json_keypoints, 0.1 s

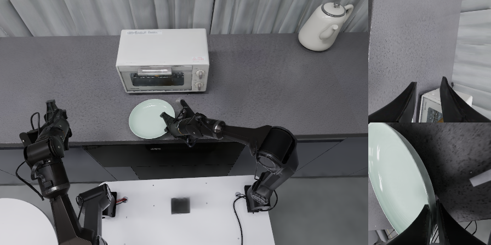R 255 38 33, 35 50 -79, -47 -63 -61, 6. L 211 363 232, 77 25 -59, 60 2 80, 31. Camera -160 -7 848, 48 -2 -88, -5 -100 0
{"right": {"points": [212.5, -21.7, 127.6, 261.3, 46.4, 40.6, 248.8, 29.6, 24.5]}, "left": {"points": [118.6, 332.0, 302.7, 226.0, 363.1, 252.4, 195.4, 362.0, 211.9]}}

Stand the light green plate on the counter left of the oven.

{"right": {"points": [218.7, 17.7, 150.6, 271.3, 92.8, 72.6, 262.9, 81.2, 58.3]}, "left": {"points": [118.5, 332.0, 302.8, 226.3, 363.1, 252.9, 195.1, 362.0, 211.6]}}
